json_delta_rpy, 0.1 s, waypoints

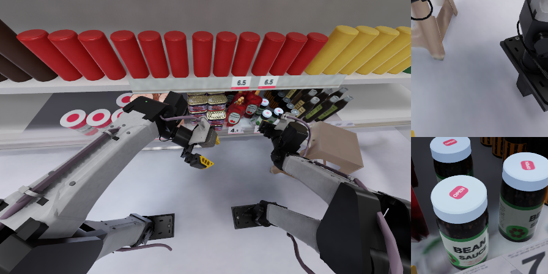R 379 -375 112, 87 -33 -36, -36 -93 -1, 73. L 212 -40 222, -34 -84 -43, -93 37 2, 71. Camera 77 11 572, 48 -8 -87, -9 -100 4

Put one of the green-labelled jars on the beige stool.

{"right": {"position": {"x": 9.0, "y": 9.8, "z": -8.5}, "rotation": {"roll": -0.4, "pitch": 0.7, "yaw": 1.8}}, "left": {"position": {"x": -0.8, "y": 0.3, "z": 0.1}, "rotation": {"roll": -0.1, "pitch": -0.3, "yaw": 0.1}, "grip": 0.74}}
